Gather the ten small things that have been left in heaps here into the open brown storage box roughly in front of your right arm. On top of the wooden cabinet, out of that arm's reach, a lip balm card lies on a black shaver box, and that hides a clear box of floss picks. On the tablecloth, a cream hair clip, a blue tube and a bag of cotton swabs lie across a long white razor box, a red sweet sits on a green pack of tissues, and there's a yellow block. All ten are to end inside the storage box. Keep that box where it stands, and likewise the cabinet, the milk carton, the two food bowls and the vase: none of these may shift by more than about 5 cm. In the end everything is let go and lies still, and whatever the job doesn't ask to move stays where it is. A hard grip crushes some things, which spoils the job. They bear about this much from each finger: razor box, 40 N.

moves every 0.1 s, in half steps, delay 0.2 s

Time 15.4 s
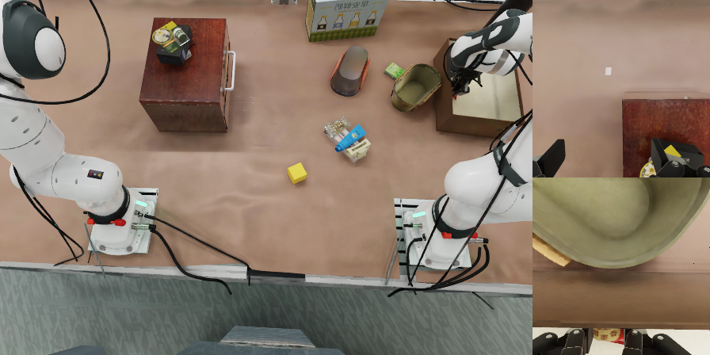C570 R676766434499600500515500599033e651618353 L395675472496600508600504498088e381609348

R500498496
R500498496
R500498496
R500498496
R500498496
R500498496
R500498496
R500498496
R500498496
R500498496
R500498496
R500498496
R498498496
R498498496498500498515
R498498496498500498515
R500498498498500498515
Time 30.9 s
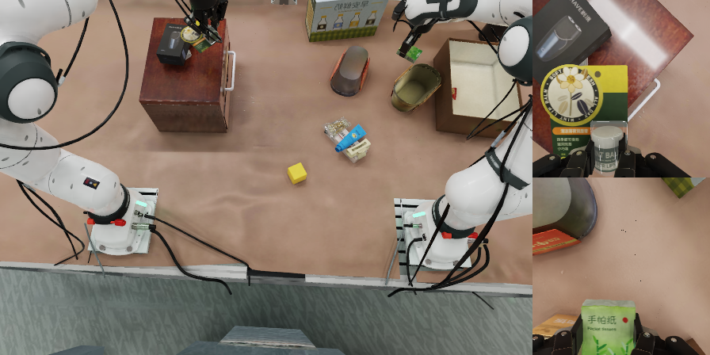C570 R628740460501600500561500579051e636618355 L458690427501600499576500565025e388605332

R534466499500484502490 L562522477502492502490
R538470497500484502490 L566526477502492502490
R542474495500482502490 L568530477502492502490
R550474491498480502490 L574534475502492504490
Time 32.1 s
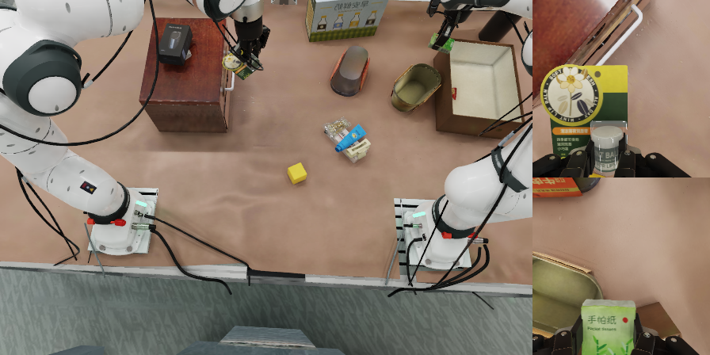C570 R651729458501600500541499591051e642613349 L488704414503600496573500568025e398609340

R548492497498484504490 L550536489508496508490
R550496499500484504490 L552540489508496508490
R550502501500482504490 L554544489510496508490
R556506501500480504490 L562552487510494506490
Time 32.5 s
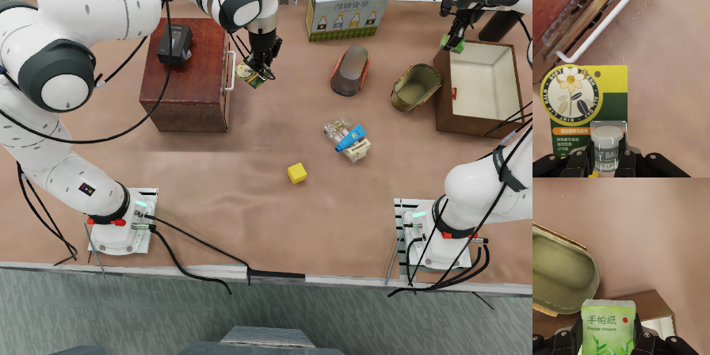C570 R661728456501600500533500594051e645613348 L498711410503600496572501569025e403612344

R544506503500484504490 L550542491510496506490
R544518505500484504490 L550548489508496506490
R542532507500482504490 L550552491508496506490
R546544507502480504490 L558558489510496506490
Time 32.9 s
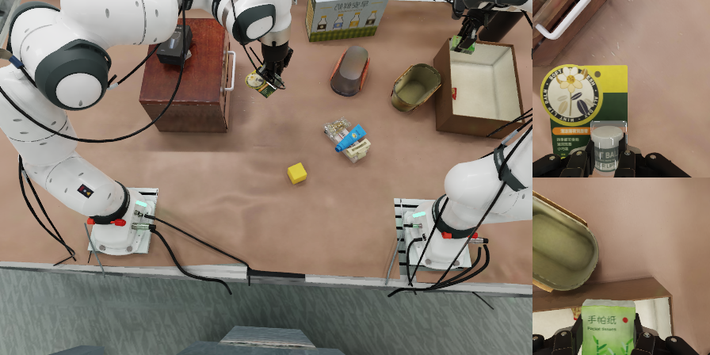C570 R668728455502600499527500596051e647613348 L506717406503600496571501570025e407615346

R536542513502484504490 L546548493510496506490
R532554517504486504490 L546554491510496506490
R528564519504488504490 L546560493510496506490
R528574521504488504490 L550570493510496506490
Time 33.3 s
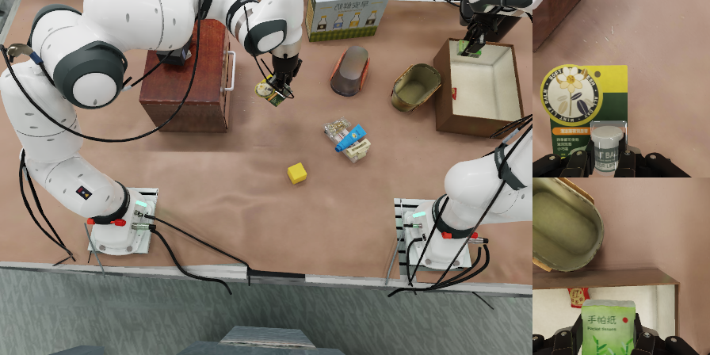C570 R674732453502600498519501598051e648614349 L513725403502600496570501571025e413620350

R522562520502492504490 L538556495510498506490
R516568522502494504490 L536562497510498506490
R512570524504496504490 L534568499510496506490
R510578524504496504490 L534578501510496506490
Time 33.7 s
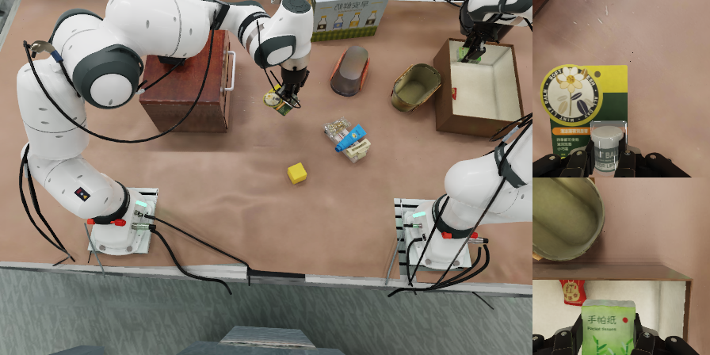C570 R678740452501600498515502599051e650617352 L519734400502600495570502572025e418625353

R508566524 L526562504510498506490
R506570522 L524570504512498506490
R506574522 L520574506512498504490
R504578522 L518580506512496504490
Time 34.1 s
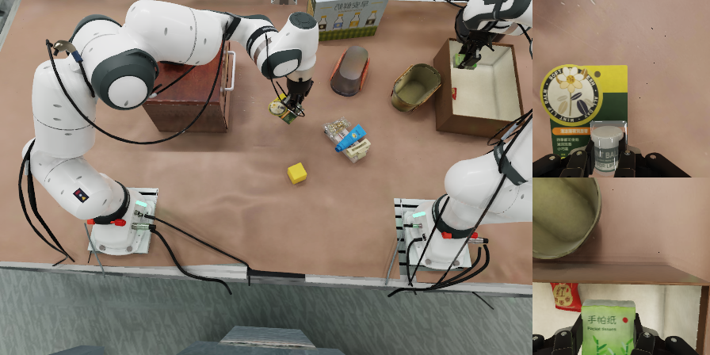C570 R679749452501600498515502599051e652620356 L524745399502600495569503572025e423630355

R504566522 L512566506512498506490
R504562520 L508560508512498506490
R504554520 L506550510512498506490
R504548522 L504544510512498504490
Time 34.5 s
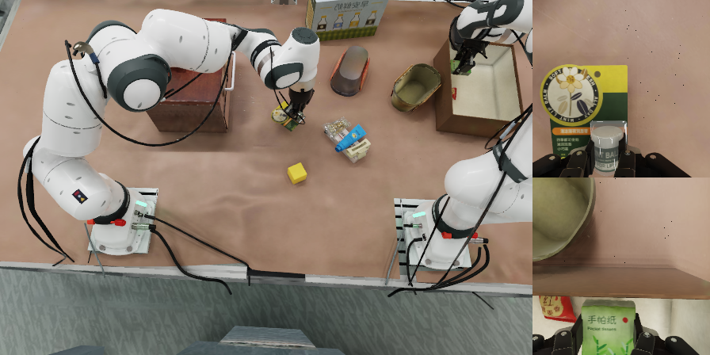C570 R679757452501600498515502599051e653623359 L525756398502600495568503573025e426635357

R504544522 L502538510512500504490
R504540522 L502532510512500504490
R504536522 L500526508512500506490
R506534522 L502522508512500506490
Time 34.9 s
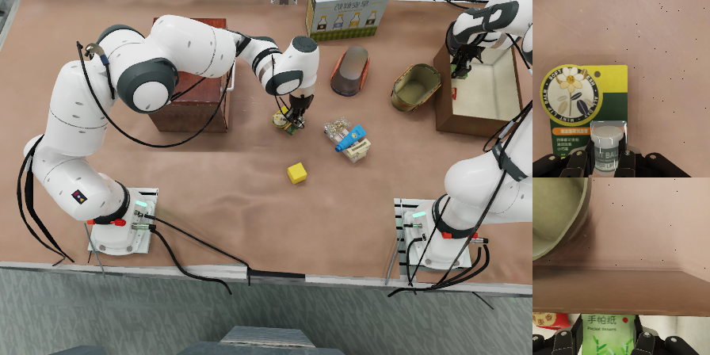C570 R679762452500600498515502599051e654625361 L526763398502600495568502574025e428639358

R506528522 L502516508512500504490
R504528520 L500514506512500504490
R504530516 L494516504510500504490
R504532514 L490516502510500506490
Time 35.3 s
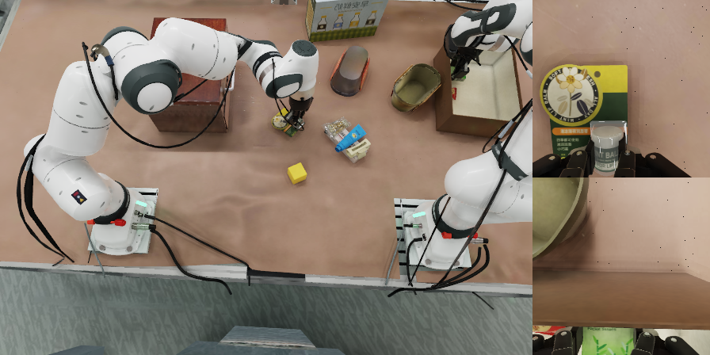C570 R678764452500600498515502599051e654626362 L526766398502600495568502574025e429641359

R504528514 L492512502510500506490
R504524514 L492508504512500504490
R504520514 L494504504512500504490
R504518516 L494502504512500504490
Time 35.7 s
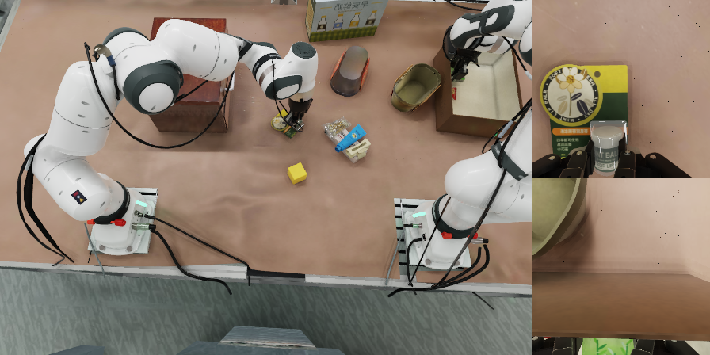C570 R678766452500600498515502599051e654627363 L526767398502600495567503574025e430641359

R504518516 L492500502512500506490
R504516514 L492500502512502506490
R502512512 L494500500510502504490
R500506510 L494498498506500502490
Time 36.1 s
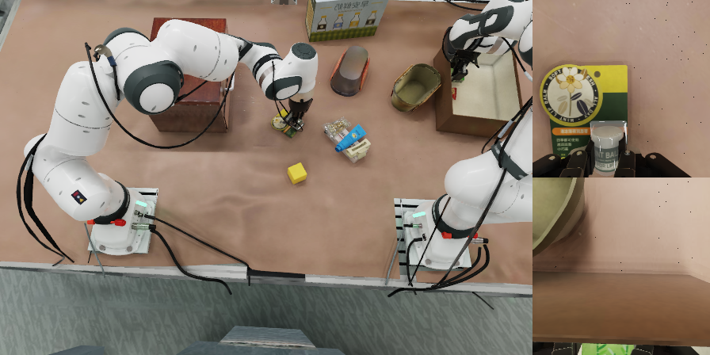C570 R679767452500600499514501599051e654627363 L526768399501600497567501574025e430641359

R498500510 L492498498
R498498508 L490496500
R498498504 L490494502
L492492502
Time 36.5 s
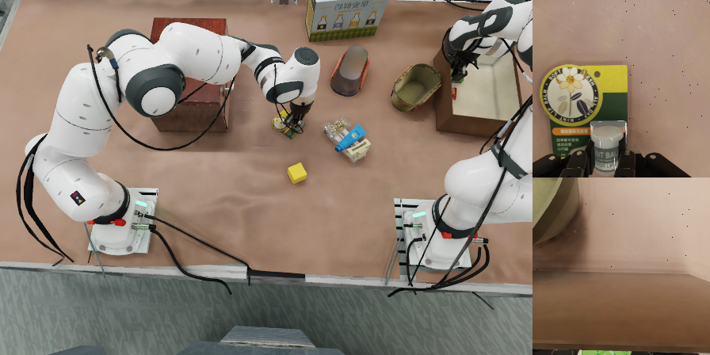C570 R679768454499600500514500599051e655629364 L526769399500600500567500574025e431641358

L494492500
L496494498
L498496498
hold
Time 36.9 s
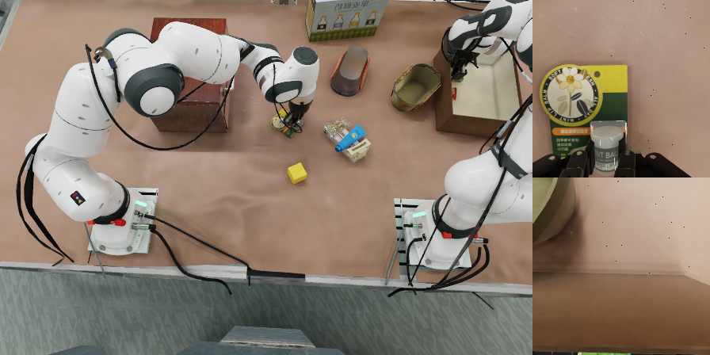C570 R679768454500600500514500599051e654629365 L525768399500600501567500574025e431641358

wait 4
L504502498
L504502498
L504502496
L504502498
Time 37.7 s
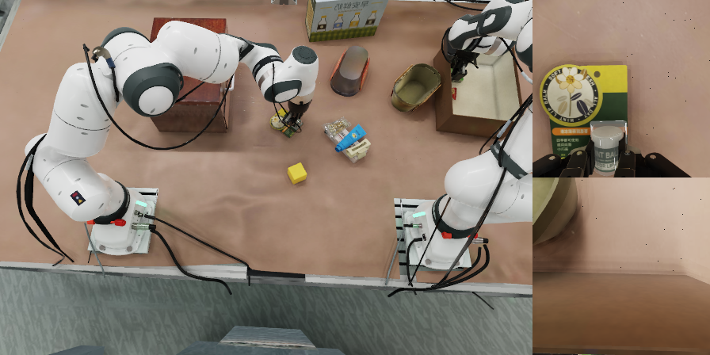C570 R679768454499600500514500599051e654629365 L525767399500600500567500574025e430640358

L502502498
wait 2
R500498500500502500518 L502504500500500500520
R500498500500502500518 L502504500500502500520
R500498500500502500518 L502504500500502500520
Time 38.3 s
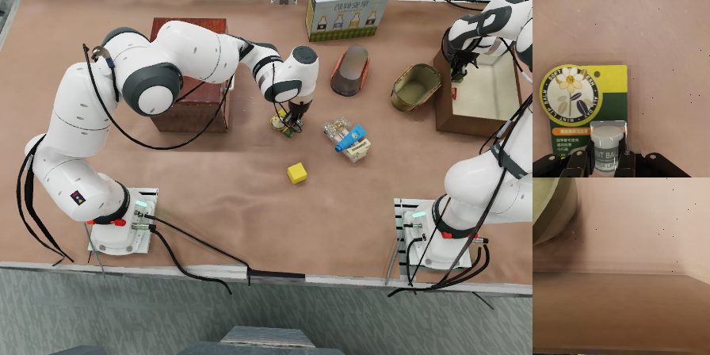C570 R679768454499600500514500599051e654629365 L525767399500600500567500574025e430640358

R500498500500500500514 L502504500500502500513
hold
hold
hold
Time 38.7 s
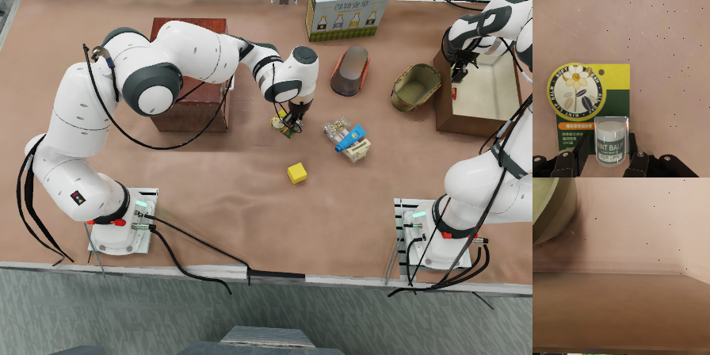C570 R679768454499600500514500599069e654629365 L525767399500600500567500574045e430640358

hold
hold
hold
hold
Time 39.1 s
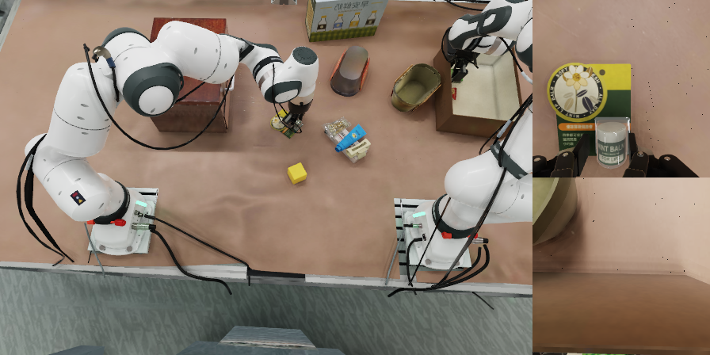C570 R679768454499600500514500599069e654629365 L525768399500600500567500574045e430640358

hold
R500466500 L502478502
R500434500 L502456502
R494390496 L498422502500506500500
R490358492 L492394502500514502500
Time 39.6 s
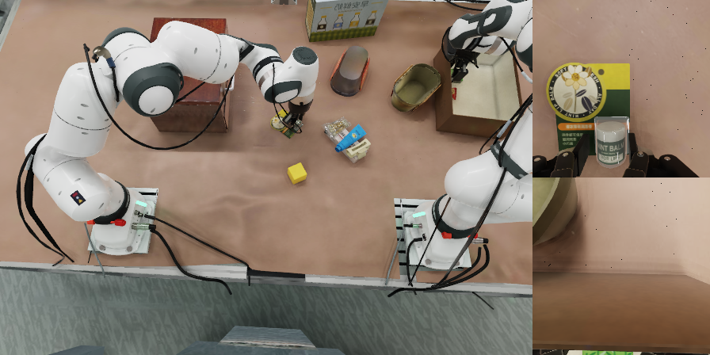C570 R679766454499600499514501599069e654627363 L525767399500600500568500573045e430639357

R474344482 L476374502498518504500
R458342475 L466364503498520504500
R429362459502502498493 L454366505498522504500
R409382448502504498493 L444374503496522504500
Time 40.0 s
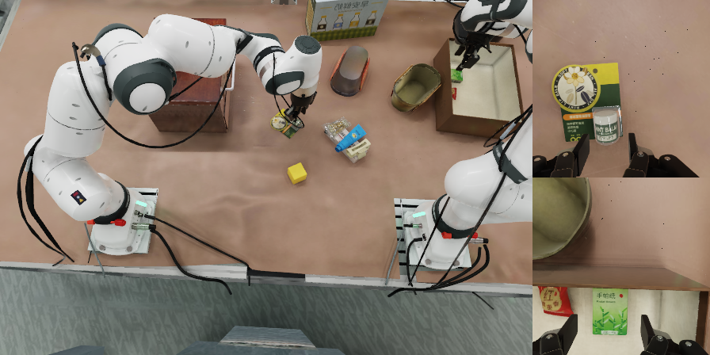C570 R678744455499600499513501599069e651619355 L526753401501600502574498567045e426634356

R401418440500506498493 L436396497494518504540
R403448438500510498500 L434416493494516502540
R411466440500512498500 L434430487492514502540
R439484451500510498500 L446450481492510502531
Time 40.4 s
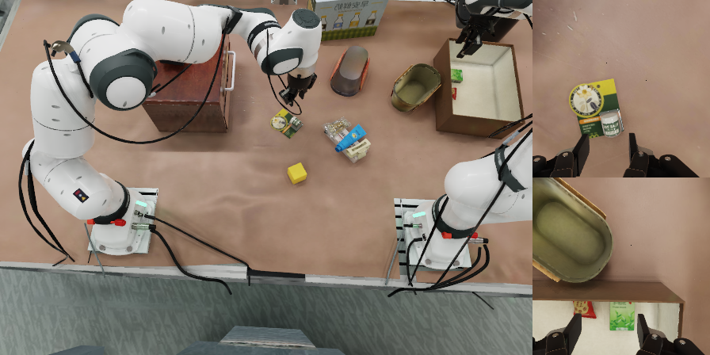C570 R664728449499600500515500599062e646611344 L521736405500600504581497558057e420627353

R441494453500510498500 L444454481492508502519
R437498453502510498500 L442452483492510502507
R425500451502512498500 L434446485490512500500
R437500461502510498500 L442452485492508500500
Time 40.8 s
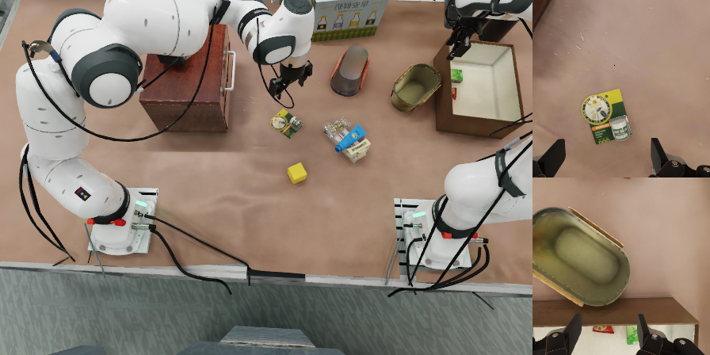C570 R653726444499600499520501598062e642607337 L515730407500600504585498552088e415622352

R433502461504510498500 L436452487492508500500
R431508461504510498500 L432454487492508500500
R423512459506512498500 L428452487492510502500
R437510467506510498500 L438460483492508500500
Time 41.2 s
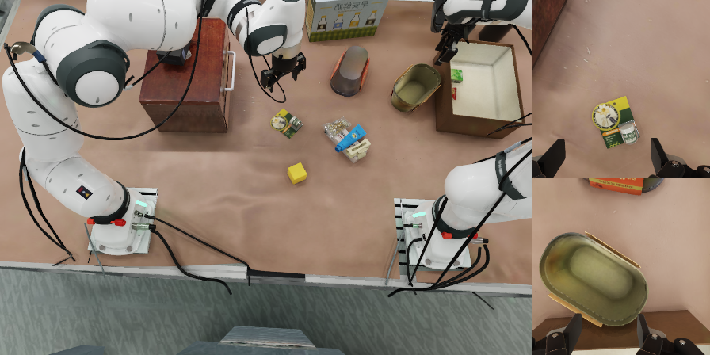C570 R642726438499600497524503597062e639606333 L509724410500600503588498547088e411618350

R435512467506510498500 L436460485492508500500
R433512465506512498500 L434462485492510500500
R423516463506512498500 L426462489492512500500
R439512469506510498500 L438466485492508500500
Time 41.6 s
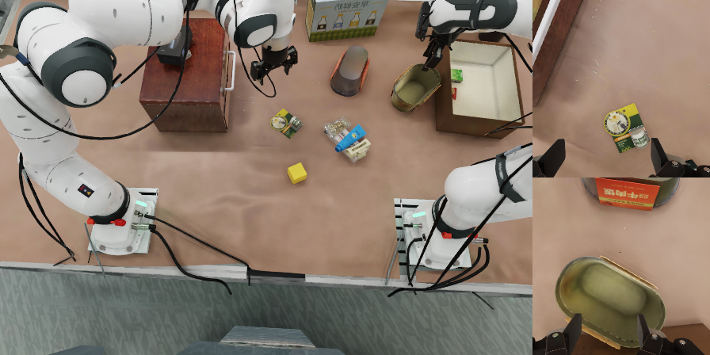C570 R631728434499600497529503596062e637605330 L501719412500600503591499541088e406615347

R435512469506510498500 L434468487492508500500
R433512469506512500500 L432468487492508500500
R423514465508512500500 L426468489492510498500
R437512471508510500500 L436472487492508498500
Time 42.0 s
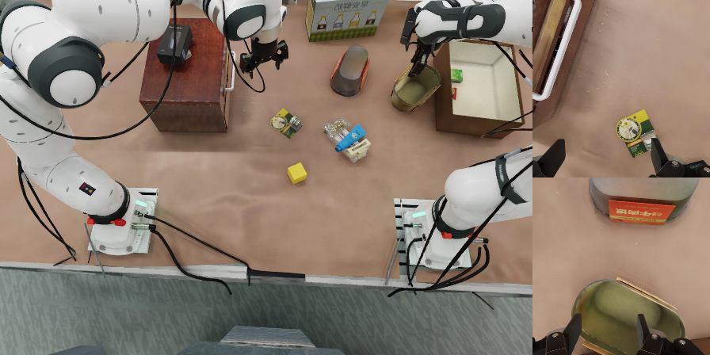C570 R621730429500600497534503594062e635604329 L494716415499600503594500535088e402612345

R433512469506510500500 L432470489494508498500
R431512469506512500500 L430470489494510498500
R421514467506512500500 L424470491494510498500
R438512475506510500500 L436474487494506498500
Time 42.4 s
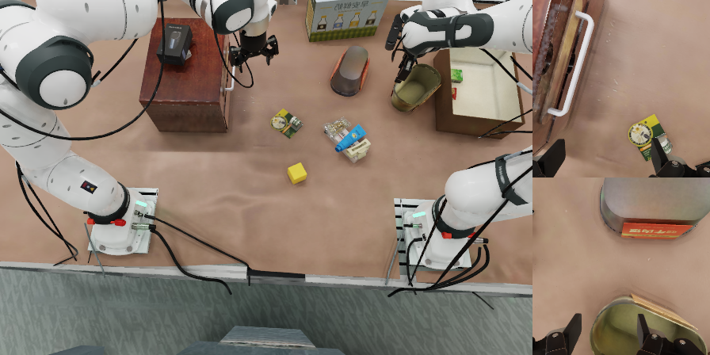C570 R610733425500600497538503592062e633604327 L486713418499600503596500529088e399610343

R434512473506510500500 L434472489492506498500
R432514473506512500500 L432472489492508498500
R421518471506512500500 L428470493492512498500
R436516479506510500500 L440474489494508496500
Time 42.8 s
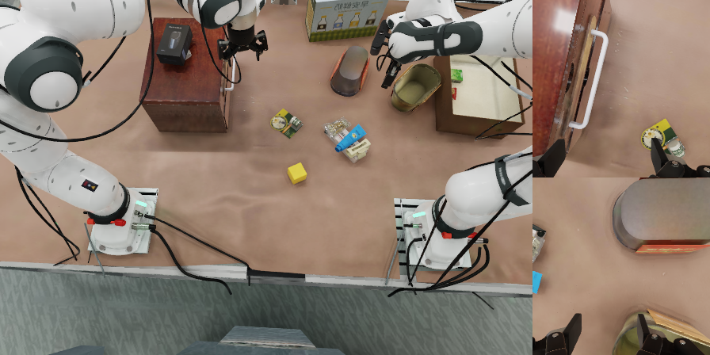C570 R599734421500600497543502590062e631604327 L477711421499600503597501523088e396608340

R432520479506510500500 L440474489494508496500
R430522481506510500500 L436472489494508496500
R420526479506512500500 L430470491494510496500
R434526485504508500500 L442474487492506496500
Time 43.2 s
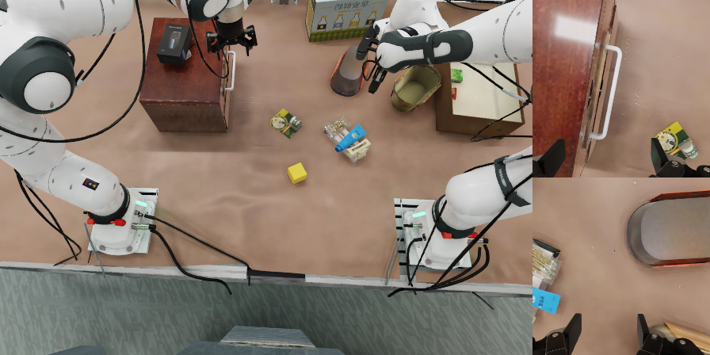C570 R588735416500600498547502588062e629604327 L469708425498600503599501517088e393607338

R432528487504508500500 L440474489492508496500
R428530489504508500500 L440472489492508496500
R416530490506510500500 L434472493494510496500
R430526497506508498500 L448474487494508494500
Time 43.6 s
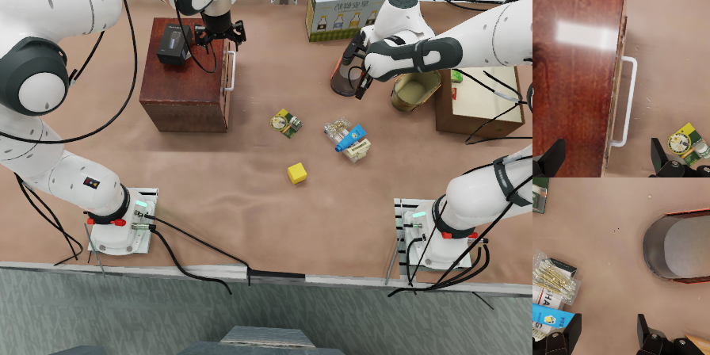C570 R578737411499600498552502586062e627605328 L460706428498600503599502511088e391606336

R424526497506508498500 L444474487494508494500
R420526497504508500500 L442472487494508494500
R408528496504510500500 L436472491494510494500
R424526499504506500500 L448474487492508494500
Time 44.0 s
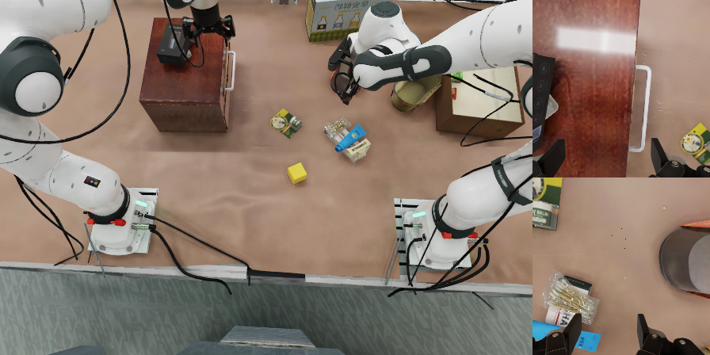C570 R567740408500600498556501583062e625606330 L452704431497600503600502505088e389605334

R420528499504508500500 L448474489492508494500
R416528498504508500500 L446474489494508494500
R406530496504510500500 L442472493494510494500
R422526499504508502500 L452474489494508494500
